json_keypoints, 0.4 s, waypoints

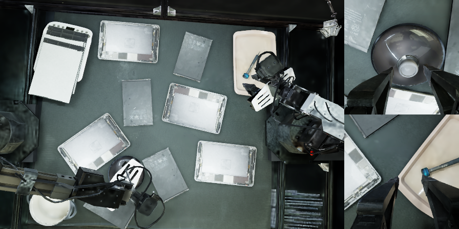R 163 -297 93, 44 37 -82, 64 -77 0, 31. L -136 94 33, 0 1 -100, -82 57 0, 43. Camera 6 -12 840, 7 -6 -100, 0 -100 6
{"right": {"points": [110.1, -341.3, 191.1, 146.4, -277.8, 92.7, 178.9, -317.0, 92.5]}, "left": {"points": [-136.6, 93.3, 153.3, -161.8, 112.3, 33.4, -110.4, 76.5, 33.3]}}

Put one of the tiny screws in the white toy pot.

{"right": {"points": [109.0, -341.7, 190.3, 145.5, -278.6, 91.8, 177.7, -317.0, 91.8]}, "left": {"points": [-137.4, 92.9, 155.9, -162.9, 112.6, 35.9, -110.3, 75.3, 35.9]}}
